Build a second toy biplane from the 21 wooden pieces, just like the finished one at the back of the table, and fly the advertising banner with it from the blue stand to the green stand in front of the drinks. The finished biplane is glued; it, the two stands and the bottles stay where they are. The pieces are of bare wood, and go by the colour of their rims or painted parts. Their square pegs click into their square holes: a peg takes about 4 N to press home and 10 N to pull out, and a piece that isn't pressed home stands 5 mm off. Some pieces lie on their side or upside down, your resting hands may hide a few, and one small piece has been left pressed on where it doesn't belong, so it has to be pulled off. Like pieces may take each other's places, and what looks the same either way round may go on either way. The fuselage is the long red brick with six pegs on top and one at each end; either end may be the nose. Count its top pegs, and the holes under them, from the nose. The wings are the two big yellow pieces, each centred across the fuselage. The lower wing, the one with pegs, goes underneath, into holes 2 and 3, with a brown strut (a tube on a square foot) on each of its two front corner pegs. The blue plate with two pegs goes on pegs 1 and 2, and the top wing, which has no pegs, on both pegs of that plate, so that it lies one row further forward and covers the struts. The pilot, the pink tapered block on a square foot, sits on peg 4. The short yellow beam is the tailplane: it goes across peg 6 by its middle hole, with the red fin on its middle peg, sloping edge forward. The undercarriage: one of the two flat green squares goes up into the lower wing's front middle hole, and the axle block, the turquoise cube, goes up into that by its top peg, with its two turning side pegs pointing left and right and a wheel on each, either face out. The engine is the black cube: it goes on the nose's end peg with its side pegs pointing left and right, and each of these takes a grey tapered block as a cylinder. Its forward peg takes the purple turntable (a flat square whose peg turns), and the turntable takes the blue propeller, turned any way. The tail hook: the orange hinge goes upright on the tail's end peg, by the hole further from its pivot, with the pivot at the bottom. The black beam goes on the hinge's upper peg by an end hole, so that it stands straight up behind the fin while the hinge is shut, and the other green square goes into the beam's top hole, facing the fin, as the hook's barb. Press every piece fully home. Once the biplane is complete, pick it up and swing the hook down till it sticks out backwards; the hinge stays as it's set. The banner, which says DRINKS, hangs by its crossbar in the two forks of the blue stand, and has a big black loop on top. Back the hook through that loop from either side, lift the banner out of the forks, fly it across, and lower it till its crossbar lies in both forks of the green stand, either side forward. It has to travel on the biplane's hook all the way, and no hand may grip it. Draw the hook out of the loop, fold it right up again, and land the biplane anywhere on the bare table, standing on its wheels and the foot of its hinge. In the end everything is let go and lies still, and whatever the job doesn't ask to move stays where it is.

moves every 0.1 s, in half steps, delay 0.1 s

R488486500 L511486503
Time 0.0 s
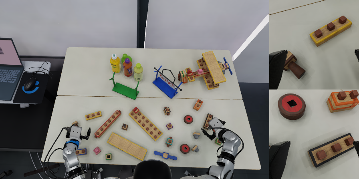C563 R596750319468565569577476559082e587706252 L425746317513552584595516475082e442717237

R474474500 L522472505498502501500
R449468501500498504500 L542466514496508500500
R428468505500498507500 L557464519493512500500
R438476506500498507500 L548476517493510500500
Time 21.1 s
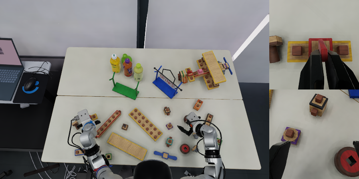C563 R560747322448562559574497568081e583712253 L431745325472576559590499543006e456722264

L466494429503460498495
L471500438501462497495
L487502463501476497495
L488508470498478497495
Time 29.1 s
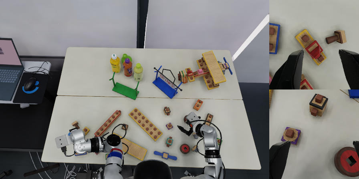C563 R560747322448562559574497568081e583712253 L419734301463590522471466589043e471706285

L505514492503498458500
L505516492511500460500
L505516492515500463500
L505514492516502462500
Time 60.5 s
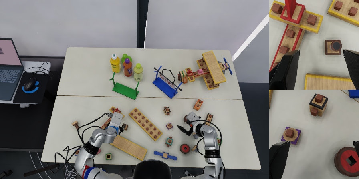C563 R560747322448562559574497568081e583712253 L476742317517584551592504462052e442707264

L510524494494496499500
L510520496493498500500
L513522494492498498500
L511520495492500498500
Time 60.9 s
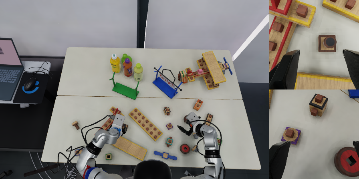C563 R560747322448562559574497568081e583712253 L479747315517587547593501463052e443709264

L512518497493500497500
L511516498
L511514498494500499500
L509514499
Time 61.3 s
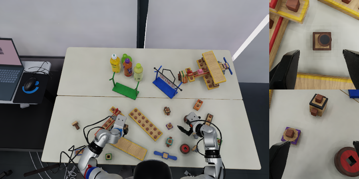C563 R560747322448562559574497568081e583712253 L481750313519588543593498463052e445711264

L506512499
L503506501
hold
hold
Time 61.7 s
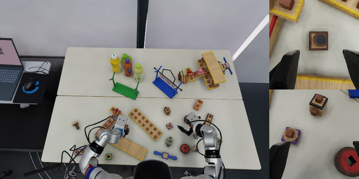C563 R560747322448562559574497568081e583712253 L482751313520589542593497463052e445711265

hold
hold
hold
hold
hold
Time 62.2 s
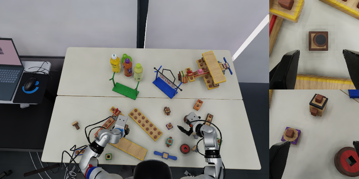C563 R560747322448562559574497568081e583712253 L482751313519589542593497463052e446711265

hold
L503514505
L504528510
L503536512
L501536509
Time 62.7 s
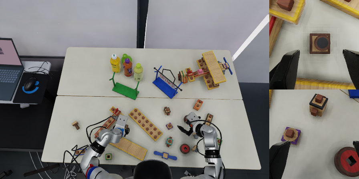C563 R560747322448562559574497568081e583712253 L482754314518589543593498464052e447713265

L500530507
L502520503
L501516502
L503516501
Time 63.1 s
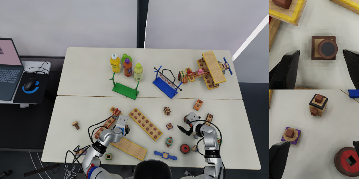C563 R560747322448562559574497568081e583712253 L482758316518589543593499464052e448714265

L504518502
L504518502
L502518503
L504512502
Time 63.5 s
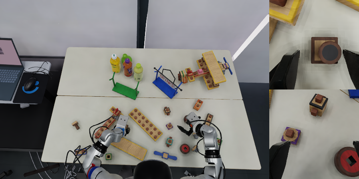C563 R560747322448562559574497568081e583712253 L482761316518589543593499464052e448715265

L503508501499500498464
L504502500499500498464
L503500498499500498477
L503500498499502498486
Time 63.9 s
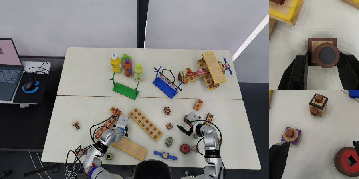C563 R560747322448562559574497568081e583712253 L482762317517589542594499465031e449715265

L503500498498502497486
L502500499499502498486
hold
hold
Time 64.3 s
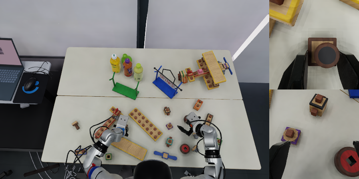C563 R560747322448562559574497568081e583712253 L483762317518589542593498464031e449715265

hold
hold
hold
L500482500
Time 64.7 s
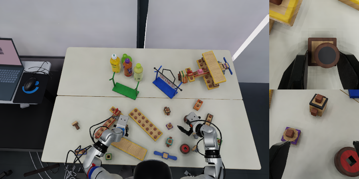C563 R560747322448562559574497568081e583712253 L483762317519589542593497464031e449715265

L500464500
L511440517502510499490
L517426532504520500490
L526440550503530501490
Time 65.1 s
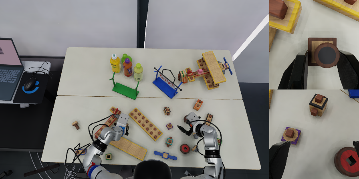C563 R560747322448562559574497568081e583712253 L484755318520588542591498460031e449712268

L530464552498534501490
L517486543499524506490
L514504538499522506490
L518508536499522503490
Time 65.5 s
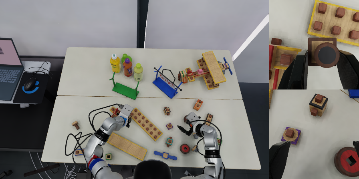C563 R560747322448562559574497568081e583712253 L489748326527588539583499445031e451704277

L517506543502522503490
L511506533502516503490
L507512526504512502490
L505512520503510501490
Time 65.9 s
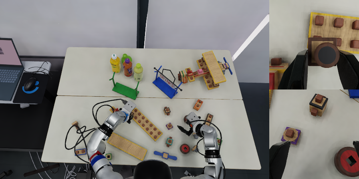C563 R560747322448562559574497568081e583712253 L492750332531589534575499434031e455700281

L507510519504510500490
L507508519506510501490
L508508516506508501490
L509506518506508501490
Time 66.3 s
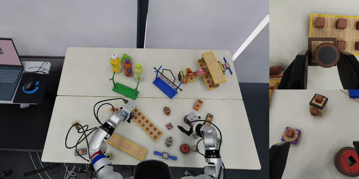C563 R560747322448562559574497568081e583712253 L492752333533589532572498430031e457700282

L506504517506508501490
L505500516506504501490
L503496512
L504492510
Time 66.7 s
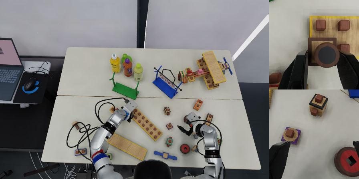C563 R560747322448562559574497568081e583712253 L493755335534589531569499427031e459700283

L502492511
L502492511
L501494509
L502496503
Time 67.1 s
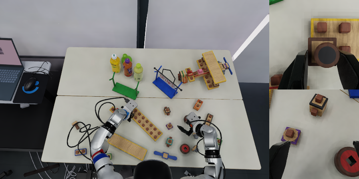C563 R560747322448562559574497568081e583712253 L493754336534588532569500427031e459700283

hold
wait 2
L501502497
L500504496499502498490
L500506496
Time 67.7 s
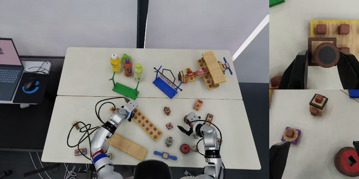C563 R560747322448562559574497568081e583712253 L494754336534588532568500427031e459700283

L495508496
L493510497
L493510497
L492508498
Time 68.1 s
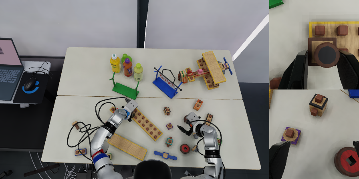C563 R560747322448562559574497568081e583712253 L494754336535588533568500426031e459700283

L495508496
L495508496
L495508496
L496506498
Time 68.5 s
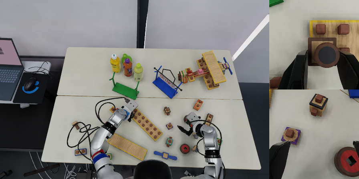C563 R560747322448562559574497568081e583712253 L494755336535588532568500427031e459700283

L497504499
hold
hold
hold
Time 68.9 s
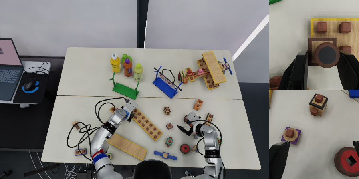C563 R560747322448562559574497568081e583712253 L493755336534588532568500427031e459700283

hold
L501500497
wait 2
L500500500
hold
L500502500
hold
L500504500
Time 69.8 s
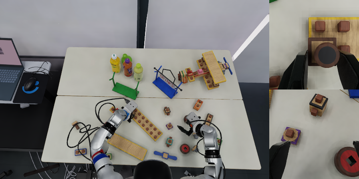C563 R560747322448562559574497568081e583712253 L493756335535588532568500426031e459701283

hold
hold
L503504501
L500506500
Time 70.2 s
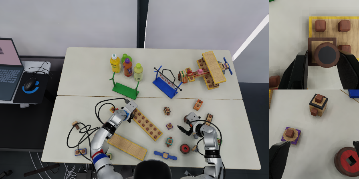C563 R560747322448562559574497568081e583712253 L493756335535588532568500427031e459701283

L502504499
hold
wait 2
L499508498
L498514497497500502490
